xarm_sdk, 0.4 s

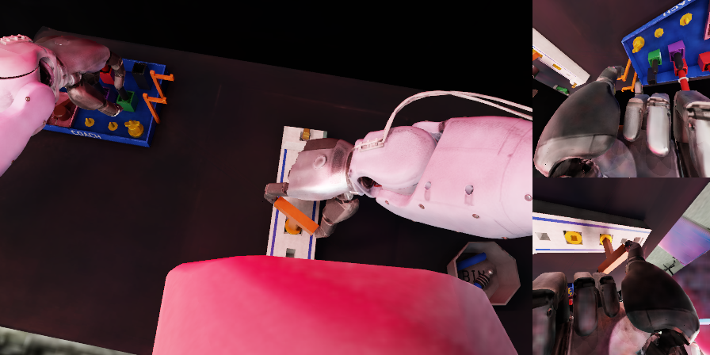R 364 2 118, -11 7 -99, -54 -84 0, 73, tips -61 -47 201, -61 -137 202, -28 -75 101, -8 -76 93, 11 -84 84. L 519 337 134, 0 -15 -99, 98 22 -3, 35, tips -50 73 196, -48 117 195, -28 79 96, -7 80 91, 13 87 82. Camera 172 37 790, 34 4 -94, 13 -99 0
right.set_servo_cartesian([363.7, 2.2, 117.8, 179.7, 7.5, -32.8])
right.set_gripper_position(661)
right.move_thumb(-61.3, -47.5, 200.8)
right.move_index(-60.6, -137.2, 202.4)
right.move_middle(-28.2, -74.6, 101.0)
right.move_ring(-8.3, -75.7, 92.6)
right.move_little(11.3, -83.8, 83.7)
left.set_servo_cartesian([519.5, 337.4, 134.4, -178.1, 8.1, 102.7])
left.set_gripper_position(301)
left.move_thumb(-50.2, 72.6, 196.2)
left.move_index(-47.5, 116.5, 195.1)
left.move_middle(-27.6, 78.8, 96.4)
left.move_ring(-6.8, 80.0, 90.6)
left.move_little(12.5, 86.6, 82.0)

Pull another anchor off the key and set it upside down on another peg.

right.set_servo_cartesian([365.4, 4.8, 117.8, 179.8, 7.6, -16.8])
right.set_gripper_position(272)
right.move_thumb(-61.4, -47.3, 200.8)
right.move_index(-60.6, -137.1, 202.4)
left.set_servo_cartesian([519.5, 337.5, 134.4, -178.0, 8.2, 102.7])
left.set_gripper_position(320)
left.move_thumb(-50.0, 73.2, 196.1)
left.move_index(-47.2, 115.7, 194.8)
left.move_ring(-6.8, 79.9, 90.6)
